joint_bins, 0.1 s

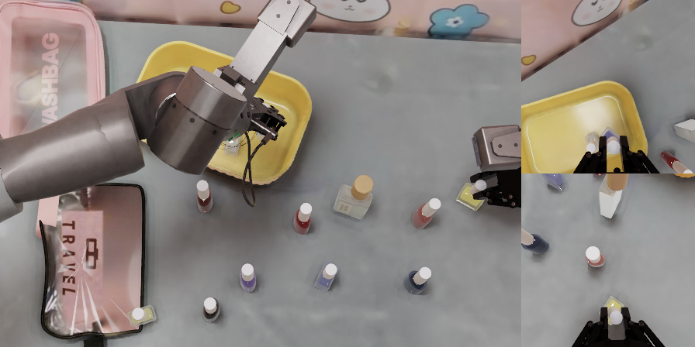R joints 96 51 -127 -74 41 -9 59, 441 -239 58, -8 46 -88, 98 18 1, 16. L joints -82 36 91 -102 -127 45 52, 487 61 140, 41 -24 -88, -50 -87 0, 16. Camera 147 30 966, 30 3 -95, 10 -99 0

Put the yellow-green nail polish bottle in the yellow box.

131 129 128 126 129 131 131 21 130 126 128 134 135 129 122 15
